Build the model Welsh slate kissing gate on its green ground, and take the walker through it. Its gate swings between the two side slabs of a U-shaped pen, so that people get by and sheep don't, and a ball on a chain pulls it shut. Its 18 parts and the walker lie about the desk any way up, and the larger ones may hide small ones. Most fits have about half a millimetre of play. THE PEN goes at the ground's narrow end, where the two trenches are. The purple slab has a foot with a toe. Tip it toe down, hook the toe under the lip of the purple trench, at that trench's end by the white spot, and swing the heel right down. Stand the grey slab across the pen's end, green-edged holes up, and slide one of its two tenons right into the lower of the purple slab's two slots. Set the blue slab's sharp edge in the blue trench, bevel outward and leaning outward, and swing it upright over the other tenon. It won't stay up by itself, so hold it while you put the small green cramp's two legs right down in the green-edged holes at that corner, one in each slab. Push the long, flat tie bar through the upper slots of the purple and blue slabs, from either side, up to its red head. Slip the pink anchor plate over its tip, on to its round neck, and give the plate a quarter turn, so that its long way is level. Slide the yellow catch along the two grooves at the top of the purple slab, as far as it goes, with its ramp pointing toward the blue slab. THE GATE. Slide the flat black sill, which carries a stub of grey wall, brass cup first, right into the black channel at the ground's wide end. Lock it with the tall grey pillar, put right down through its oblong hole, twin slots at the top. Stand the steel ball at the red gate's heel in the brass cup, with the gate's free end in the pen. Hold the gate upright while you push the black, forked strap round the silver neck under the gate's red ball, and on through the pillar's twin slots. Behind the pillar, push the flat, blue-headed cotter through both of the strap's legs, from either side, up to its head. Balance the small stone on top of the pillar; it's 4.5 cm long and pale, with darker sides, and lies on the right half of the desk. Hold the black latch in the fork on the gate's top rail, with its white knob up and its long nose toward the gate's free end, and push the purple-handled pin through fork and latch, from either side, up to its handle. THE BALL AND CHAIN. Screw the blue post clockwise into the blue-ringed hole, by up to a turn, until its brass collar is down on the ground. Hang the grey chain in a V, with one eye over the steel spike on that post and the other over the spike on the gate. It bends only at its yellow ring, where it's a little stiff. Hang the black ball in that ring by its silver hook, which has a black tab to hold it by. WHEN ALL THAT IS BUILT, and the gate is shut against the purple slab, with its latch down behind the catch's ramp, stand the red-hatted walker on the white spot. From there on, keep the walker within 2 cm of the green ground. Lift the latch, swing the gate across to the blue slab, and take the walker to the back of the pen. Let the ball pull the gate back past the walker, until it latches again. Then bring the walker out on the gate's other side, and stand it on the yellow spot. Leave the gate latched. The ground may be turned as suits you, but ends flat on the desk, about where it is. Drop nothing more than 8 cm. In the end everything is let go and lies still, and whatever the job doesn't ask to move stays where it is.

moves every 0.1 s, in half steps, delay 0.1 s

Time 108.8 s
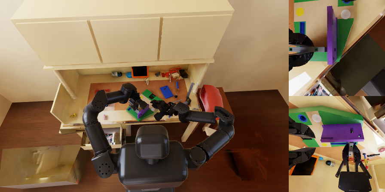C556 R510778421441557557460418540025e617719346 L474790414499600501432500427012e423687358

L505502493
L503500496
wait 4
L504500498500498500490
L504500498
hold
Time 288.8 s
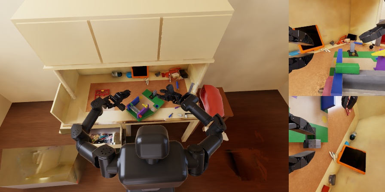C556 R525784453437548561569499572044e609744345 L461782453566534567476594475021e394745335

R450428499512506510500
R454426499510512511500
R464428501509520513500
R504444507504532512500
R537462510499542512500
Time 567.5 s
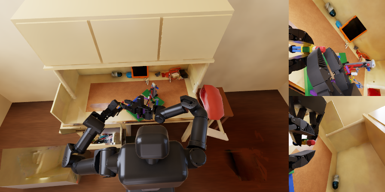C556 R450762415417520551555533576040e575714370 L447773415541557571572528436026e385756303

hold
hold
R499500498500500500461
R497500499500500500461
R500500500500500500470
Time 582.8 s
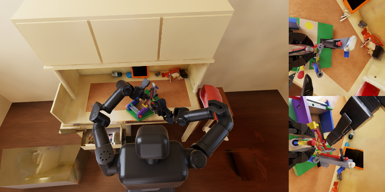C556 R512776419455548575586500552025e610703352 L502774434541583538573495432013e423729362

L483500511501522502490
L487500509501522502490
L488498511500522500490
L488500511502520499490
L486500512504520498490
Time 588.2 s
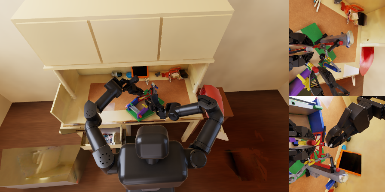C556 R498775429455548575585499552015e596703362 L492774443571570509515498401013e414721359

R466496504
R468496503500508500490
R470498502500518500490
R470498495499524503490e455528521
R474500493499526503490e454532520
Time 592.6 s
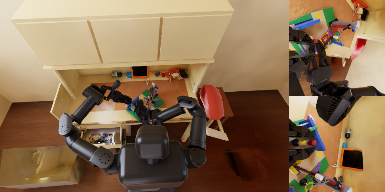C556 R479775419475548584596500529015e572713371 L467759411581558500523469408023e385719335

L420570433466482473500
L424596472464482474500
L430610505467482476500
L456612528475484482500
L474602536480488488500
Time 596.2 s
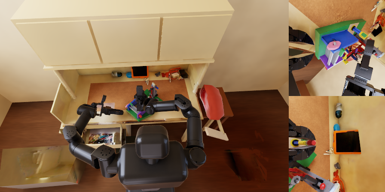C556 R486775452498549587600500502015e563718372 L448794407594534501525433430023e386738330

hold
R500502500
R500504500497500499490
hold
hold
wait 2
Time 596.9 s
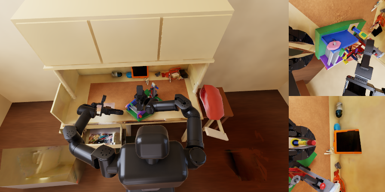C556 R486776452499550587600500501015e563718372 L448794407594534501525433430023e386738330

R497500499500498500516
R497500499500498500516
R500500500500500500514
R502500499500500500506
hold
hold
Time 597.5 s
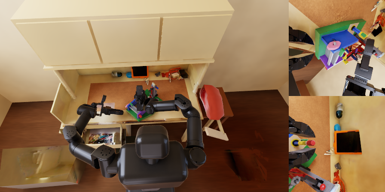C556 R486776452498550587600500502029e563717372 L448794407594534501525433430023e386738330

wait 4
R500484487
R500468473
R497456463
R496452462
R497452463
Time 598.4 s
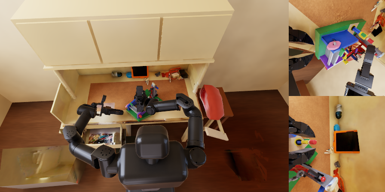C556 R486770446499550587600500502029e566714372 L448794407594534501525433430023e386738330

R498450465
R498450465
R496450466
R497454468
R498458470
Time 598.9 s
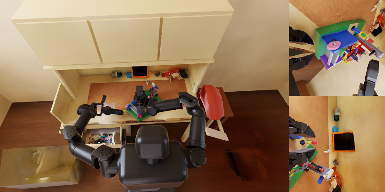C556 R487758438499550587600500502029e569708371 L448794407594534501525433430023e386738330

R497476481
R497490495
R500500500
hold
hold
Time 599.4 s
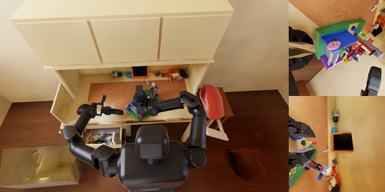C556 R486754435498550587600500502029e570706371 L448794407594534501525433430023e386738330

hold
hold
hold
hold
hold
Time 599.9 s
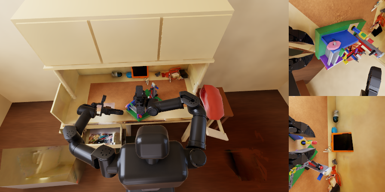C556 R486754435498550587600500502029e570706371 L448794407594534501525433430023e386738330

hold
hold
hold
hold
hold
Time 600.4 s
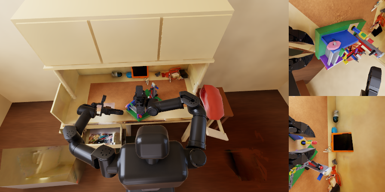C556 R486754435498550587600500502029e570706371 L448794407594534501525433430023e386738330

done
